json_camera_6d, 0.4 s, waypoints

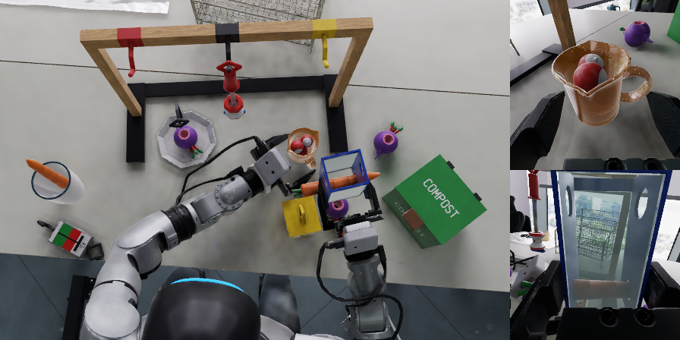R 142 15 781, -23 -97 6, 97 -23 -6, 60. L 87 -30 937, 80 -47 36, 54 83 -12, 78. Camera 927, 0 -25 -97
{"right": {"position": [0.142, 0.015, 0.781], "rotation": [-0.067, -0.042, -0.997, 0.972, -0.228, -0.055], "gripper": 0.060}, "left": {"position": [0.087, -0.030, 0.937], "rotation": [0.246, -0.296, -0.923, 0.542, 0.831, -0.122], "gripper": 0.078}}

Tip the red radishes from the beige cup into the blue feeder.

{"right": {"position": [0.142, 0.015, 0.781], "rotation": [-0.068, -0.042, -0.997, 0.972, -0.227, -0.057], "gripper": 0.019}, "left": {"position": [0.074, -0.024, 0.937], "rotation": [0.212, -0.348, -0.913, 0.553, 0.813, -0.181], "gripper": 0.068}}
